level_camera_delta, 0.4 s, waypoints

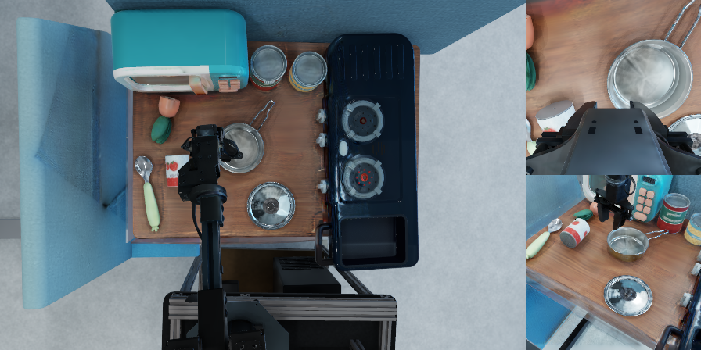R -45 669 17, 1 100 -1, 99 -1 -17, 30. Camera 743, 6 100 -4, 100 -6 0

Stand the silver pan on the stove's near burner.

R497509509501493501499
